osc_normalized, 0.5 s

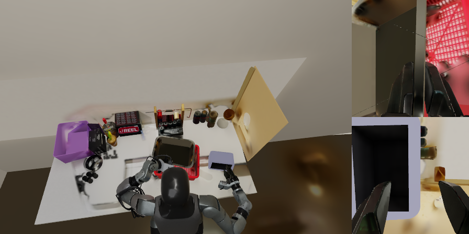R 217 -308 116, 95 26 -19, 20 -3 98, 53. L 248 23 156, 30 -68 -67, -80 21 -57, 9. Camera -113 28 1227, 54 -3 -84, -3 -100 2

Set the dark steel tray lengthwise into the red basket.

[0.000, 0.000, 0.000, 0.000, 0.000, 0.000, -0.30, -0.018, -0.058, -0.003, 0.026, 0.008, -0.016, 1.00]
